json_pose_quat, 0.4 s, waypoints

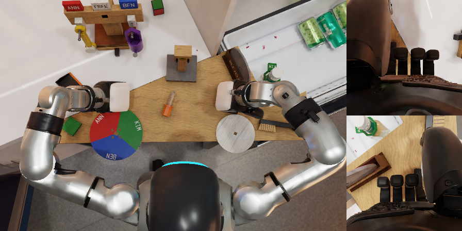R 241 -189 32, -45 -37 -81, 26 82 -51, 53, tips -66 65 189, -70 136 195, -56 85 122, -74 95 116, -93 101 109. L 270 237 27, 1 37 -93, -7 93 37, 53, tips -25 -59 199, -26 -132 205, -29 -83 134, -49 -87 131, -70 -93 128. Camera 81 27 878, 18 0 -98, -1 -100 0
{"right": {"position": [0.241, -0.189, 0.032], "rotation": [0.195, -0.190, -0.933, 0.236], "gripper": 0.053, "thumb": [-0.066, 0.065, 0.189], "index": [-0.070, 0.136, 0.195], "middle": [-0.056, 0.085, 0.122], "ring": [-0.074, 0.095, 0.116], "little": [-0.093, 0.101, 0.109]}, "left": {"position": [0.270, 0.237, 0.027], "rotation": [0.013, -0.034, 0.982, 0.186], "gripper": 0.053, "thumb": [-0.025, -0.059, 0.199], "index": [-0.026, -0.132, 0.205], "middle": [-0.029, -0.083, 0.134], "ring": [-0.049, -0.087, 0.131], "little": [-0.070, -0.093, 0.128]}}

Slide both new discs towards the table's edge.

{"right": {"position": [0.243, -0.188, 0.048], "rotation": [0.204, -0.182, -0.934, 0.231], "gripper": 0.058, "thumb": [-0.066, 0.066, 0.189]}, "left": {"position": [0.273, 0.232, 0.042], "rotation": [0.005, -0.032, 0.982, 0.185], "gripper": 0.060, "thumb": [-0.025, -0.060, 0.199]}}
